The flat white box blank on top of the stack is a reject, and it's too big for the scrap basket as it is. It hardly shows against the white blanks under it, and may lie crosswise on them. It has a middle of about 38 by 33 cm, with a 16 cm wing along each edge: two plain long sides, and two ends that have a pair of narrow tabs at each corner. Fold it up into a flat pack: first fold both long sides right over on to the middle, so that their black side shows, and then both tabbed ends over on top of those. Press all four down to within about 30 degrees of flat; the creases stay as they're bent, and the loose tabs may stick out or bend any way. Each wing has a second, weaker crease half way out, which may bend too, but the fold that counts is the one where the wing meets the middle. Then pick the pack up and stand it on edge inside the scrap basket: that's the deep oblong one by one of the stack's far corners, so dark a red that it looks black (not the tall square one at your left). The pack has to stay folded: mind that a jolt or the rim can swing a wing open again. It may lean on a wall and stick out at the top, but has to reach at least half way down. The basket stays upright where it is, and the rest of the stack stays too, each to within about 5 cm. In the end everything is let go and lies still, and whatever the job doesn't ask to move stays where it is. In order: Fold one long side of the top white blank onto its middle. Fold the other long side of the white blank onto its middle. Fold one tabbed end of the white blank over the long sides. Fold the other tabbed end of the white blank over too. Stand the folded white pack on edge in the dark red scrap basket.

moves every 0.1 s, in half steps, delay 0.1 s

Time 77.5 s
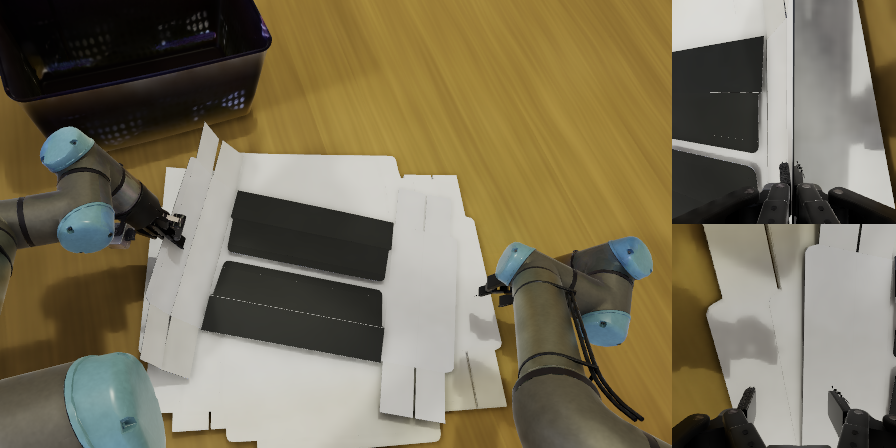C562 R627757343458591506410458513062 L462753361546588494412547512003

R517504497498500498500 L534514494
R517504497 L533512495
R515504496 L532512493
R515504496 L531510495
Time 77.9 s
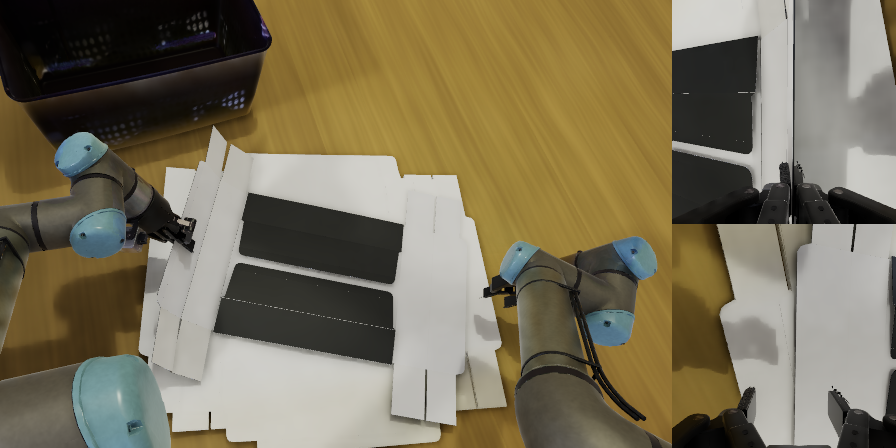C562 R630757342459591505410459513062 L468754360546588494412547512003

R514504498500500498500 L532510493
R515504496 L533508495
R516504499 L534508494
R517504497500500498500 L533506495
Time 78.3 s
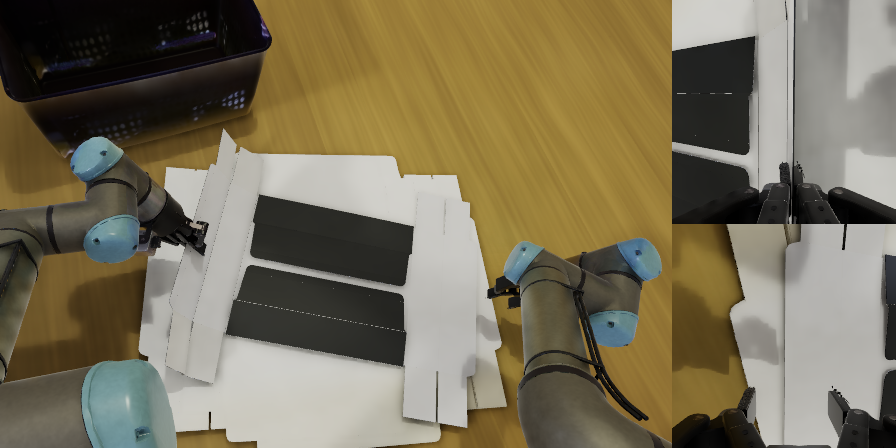C562 R633758342460592506409460513062 L474756359546588494412547512003

R511502498 L523506496
R511502496 L523504496
R513502496 L527504494
R517502497498500498500 L536504494
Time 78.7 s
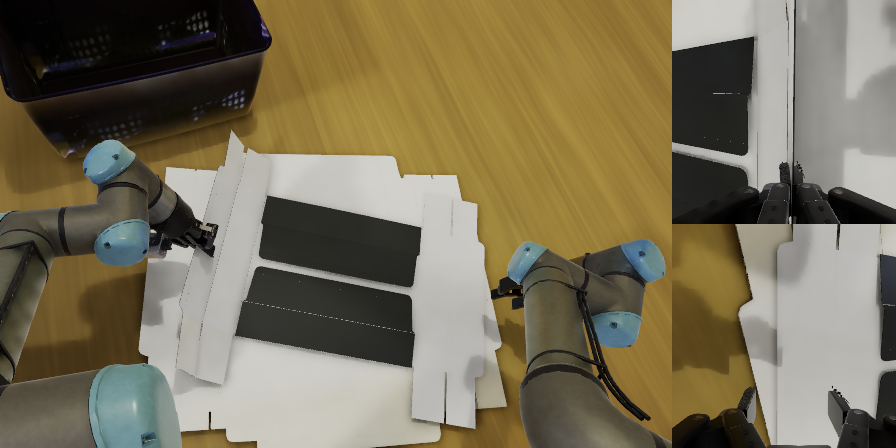C562 R635758342461592506409460513062 L479756358546588493412547512003

R517504497 L534502494
R515504496 L529502495
R512508498 L529500495
R509510497500500498500 L529500497
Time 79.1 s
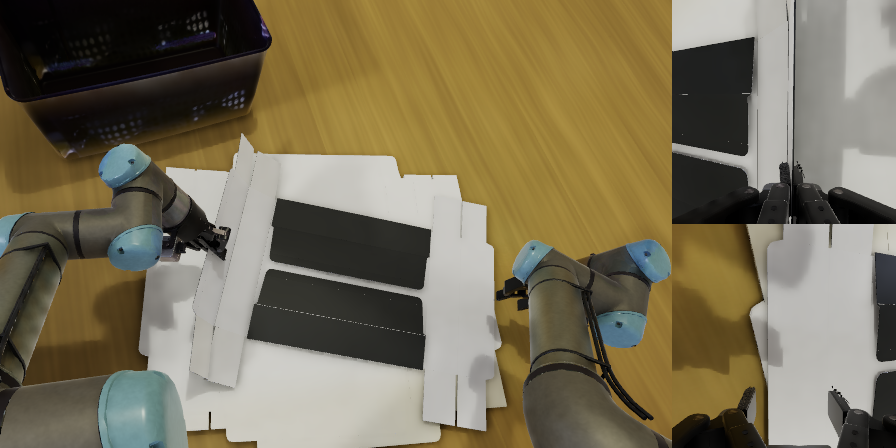C562 R637758341462592505409461513062 L484756358546588493412547512003

R509512497 L527502494
R507510497 L525502496
R506508499498500498500 L523502496
R506508499 L521500497
